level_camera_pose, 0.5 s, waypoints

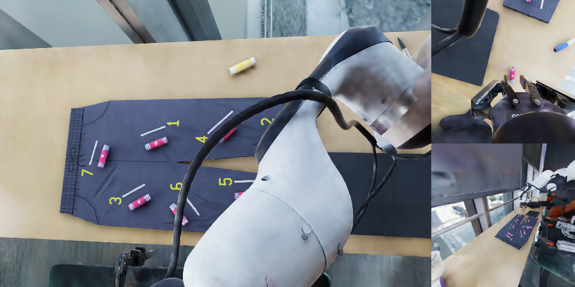R 221 811 206, 0 100 2, -28 -1 96, 36. Camera 850, -17 97 18, 99 17 0
R555703301500600502472499596036

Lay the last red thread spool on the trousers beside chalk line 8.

R555709302501600501469499595036
